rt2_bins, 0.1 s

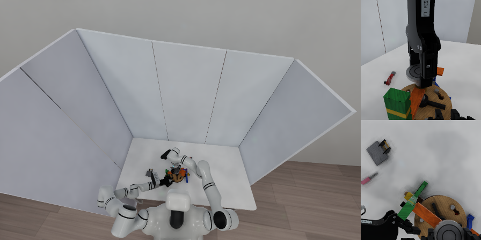R 358 23 159, 1 0 -100, 68 -73 0, 53. L 296 56 103, 36 -79 -50, -91 -41 0, 20. Camera -51 -41 1334, 63 2 -77, 2 -100 -2

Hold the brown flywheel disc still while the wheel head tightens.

0 128 128 128 128 128 125 203 128 128 128 128 128 128 180
